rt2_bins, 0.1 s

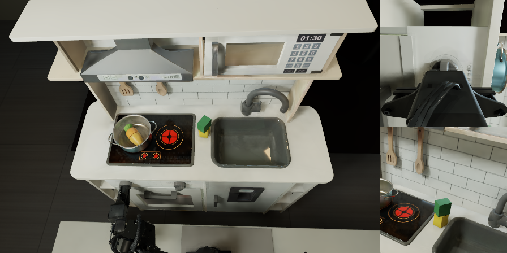R 225 261 -4, 98 4 -17, 17 1 98, 12. Camera 0 -1 797, 49 5 -87, -1 -100 -7

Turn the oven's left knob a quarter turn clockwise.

0 125 127 129 128 128 128 52
